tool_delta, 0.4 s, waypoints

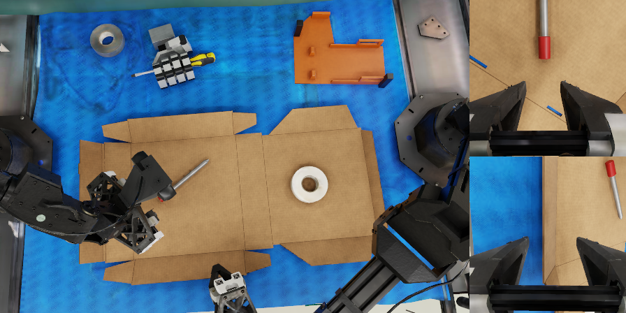R -28 716 -89, -36 72 59, -8 -65 75, 51. L -178 722 50, 19 97 17, 65 1 -76, 33. Camera 771, 0 98 21, 100 0 0

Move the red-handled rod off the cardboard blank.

R507510481501504503499 L531500517500500499499
